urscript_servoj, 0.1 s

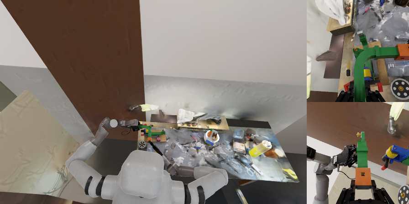R joints 41 51 -102 -109 124 -40 35, 364 0 153, 65 74 20, 38 -8 -92, 31. L joints -41 51 40 -102 -17 18 -57, 474 90 198, 29 -76 -59, -93 -6 -37, 20. Camera -102 -39 1193, 65 4 -76, 8 -100 2
servoj([0.7119, 0.8944, -1.7773, -1.8949, 2.1573, -0.7023, 0.6023]) # right
rq_move(143) # right
servoj([-0.7133, 0.8912, 0.6961, -1.7783, -0.2892, 0.3079, -0.9935]) # left
rq_move(183) # left

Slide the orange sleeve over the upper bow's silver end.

servoj([0.7214, 0.8936, -1.7695, -1.8917, 2.1644, -0.6950, 0.5981]) # right
rq_move(153) # right
rq_move(230) # left
